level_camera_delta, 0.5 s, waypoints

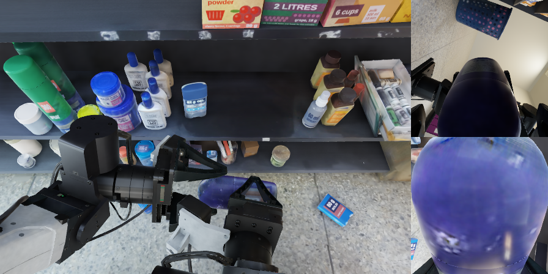R 72 381 130, 19 44 88, 8 -90 43, 53. L 12 378 139, 99 13 -4, 14 -92 37, 88. Camera 554, 0 85 53, 100 0 0

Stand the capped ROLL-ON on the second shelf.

R497500502502500506459 L448497501493499502501
